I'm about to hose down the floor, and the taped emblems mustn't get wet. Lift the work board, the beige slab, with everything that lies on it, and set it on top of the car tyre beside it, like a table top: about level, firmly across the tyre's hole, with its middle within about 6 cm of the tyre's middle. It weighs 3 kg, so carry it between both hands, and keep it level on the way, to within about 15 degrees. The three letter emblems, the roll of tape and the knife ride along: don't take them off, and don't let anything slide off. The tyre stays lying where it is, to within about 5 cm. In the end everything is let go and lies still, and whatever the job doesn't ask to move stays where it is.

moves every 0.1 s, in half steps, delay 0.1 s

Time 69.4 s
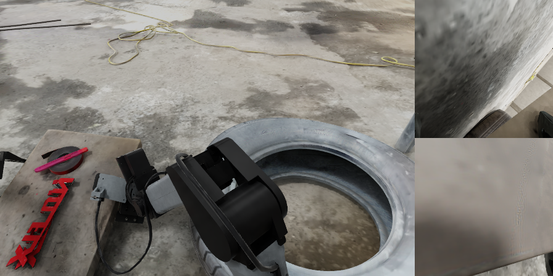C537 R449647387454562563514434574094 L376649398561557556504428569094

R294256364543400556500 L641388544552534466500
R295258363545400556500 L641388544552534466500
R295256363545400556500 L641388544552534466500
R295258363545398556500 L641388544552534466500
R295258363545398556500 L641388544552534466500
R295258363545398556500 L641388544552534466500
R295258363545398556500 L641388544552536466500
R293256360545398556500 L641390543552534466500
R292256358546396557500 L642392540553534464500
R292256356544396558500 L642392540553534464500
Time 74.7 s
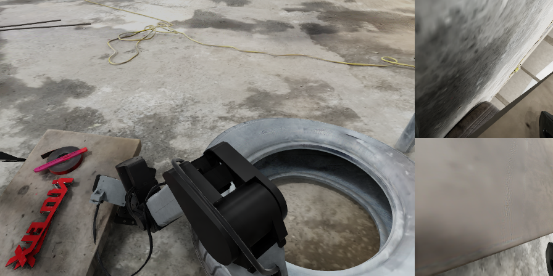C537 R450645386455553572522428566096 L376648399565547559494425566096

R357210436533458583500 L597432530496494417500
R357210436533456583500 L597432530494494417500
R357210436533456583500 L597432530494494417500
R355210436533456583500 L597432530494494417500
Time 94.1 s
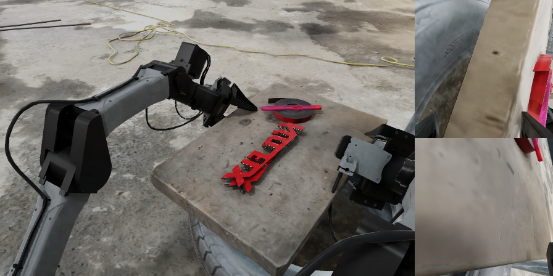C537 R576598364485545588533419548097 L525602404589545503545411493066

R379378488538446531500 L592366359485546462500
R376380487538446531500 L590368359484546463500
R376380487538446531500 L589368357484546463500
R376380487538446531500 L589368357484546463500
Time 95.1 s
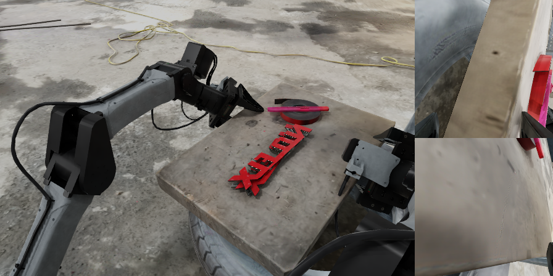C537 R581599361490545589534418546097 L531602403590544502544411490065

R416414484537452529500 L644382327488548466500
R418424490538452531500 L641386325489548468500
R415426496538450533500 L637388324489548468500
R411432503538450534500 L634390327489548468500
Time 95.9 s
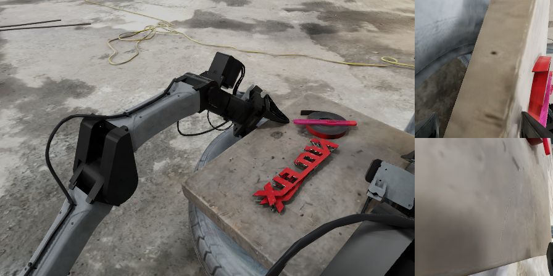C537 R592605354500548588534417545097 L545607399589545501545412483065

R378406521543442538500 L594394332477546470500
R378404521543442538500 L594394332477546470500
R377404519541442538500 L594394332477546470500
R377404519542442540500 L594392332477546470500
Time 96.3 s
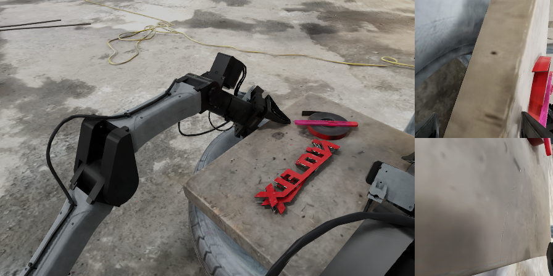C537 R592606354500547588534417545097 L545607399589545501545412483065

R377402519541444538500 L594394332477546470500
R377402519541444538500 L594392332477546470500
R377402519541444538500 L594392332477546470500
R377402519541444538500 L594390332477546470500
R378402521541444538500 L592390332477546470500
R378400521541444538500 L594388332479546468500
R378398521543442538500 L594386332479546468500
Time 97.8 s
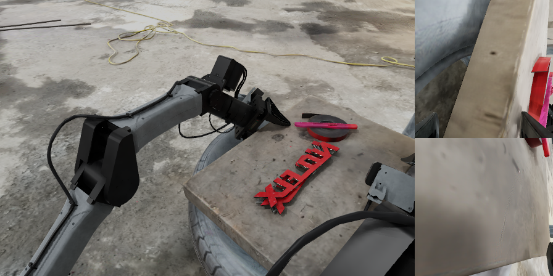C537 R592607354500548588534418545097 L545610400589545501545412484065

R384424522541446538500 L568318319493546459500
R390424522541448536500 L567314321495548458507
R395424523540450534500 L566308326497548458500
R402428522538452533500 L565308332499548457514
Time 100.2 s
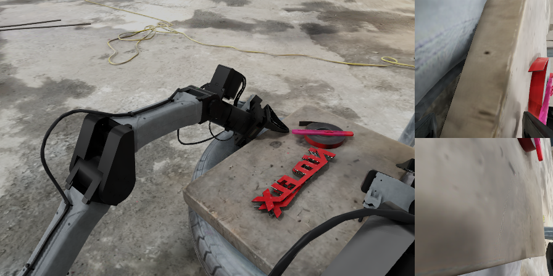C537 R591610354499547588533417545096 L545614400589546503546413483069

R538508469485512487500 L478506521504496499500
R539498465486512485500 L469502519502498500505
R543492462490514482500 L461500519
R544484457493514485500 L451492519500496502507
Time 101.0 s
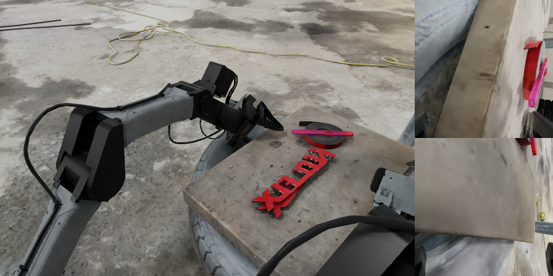C537 R594605349502551586529418549096 L538611397589546499545412485083

R534454458503514497500 L433442523510494498500
R530458467502512500500 L445440520510494498500
R528464471500510500500 L453444521512494497500
R525482476498510500500 L467460528512494497500
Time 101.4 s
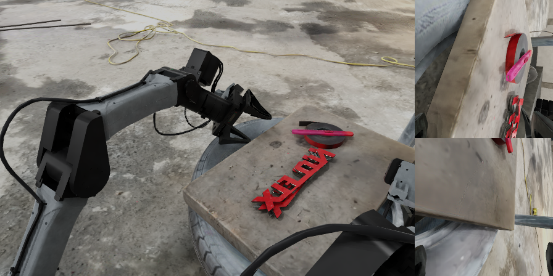C537 R595595346504548587530416545096 L530603395589546498545412486084

R526498478498510498500 L476470532514492497500
R526512478496510499500 L479476535514492497500
R526514478494512499500 L479480535512492497500
R526514478494512499500 L480482537512492497500
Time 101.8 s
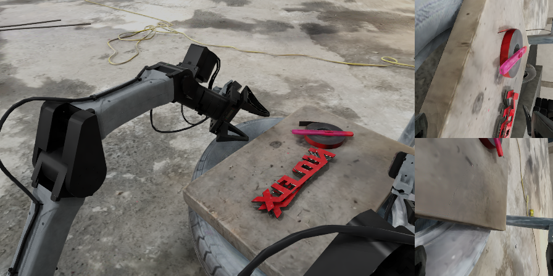C537 R595593346504547588529415544096 L530601395589546498545412486084

R528514477494512499500 L480482537512492497500
R522514481496510499500 L485484532512492497500
R516512488496506499500 L491490523508494498500
R509512494 L496498509
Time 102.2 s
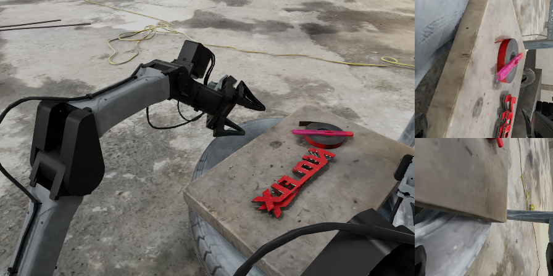C537 R598593344507548587530415544096 L527599399590544502544412484084

R505510497 L499500504
R503508497
R502508498
R500506500
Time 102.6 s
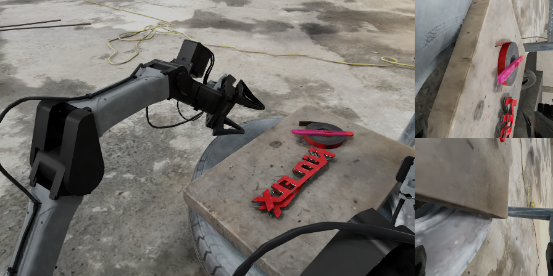C537 R598594343508549587530416544096 L527599399590544503544412483084

R500506500
R500506500
R500506500
R500504500 L500504500
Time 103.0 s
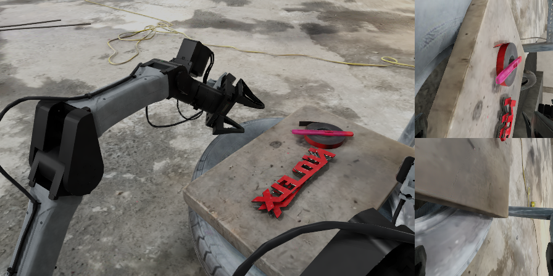C537 R598594343508549587530416545096 L527599399590544504544412482084

L500504500
L500504500
hold
hold
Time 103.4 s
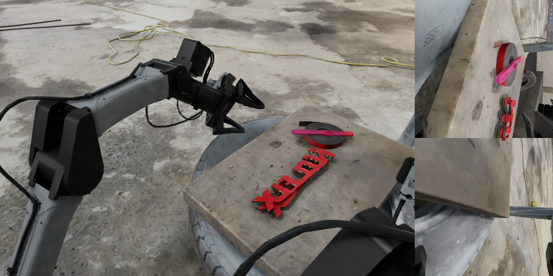C537 R598594343508549587531416545096 L527599399590544504544412482084

hold
hold
hold
hold
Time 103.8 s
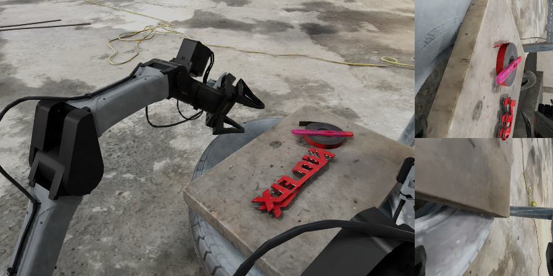C537 R598595343508549587531416545096 L527599399590544504544412482084

hold
hold
hold
hold
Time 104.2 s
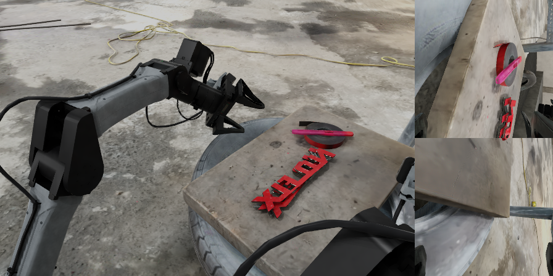C537 R598595343508549587531416545096 L527599399590544504544412482084

done
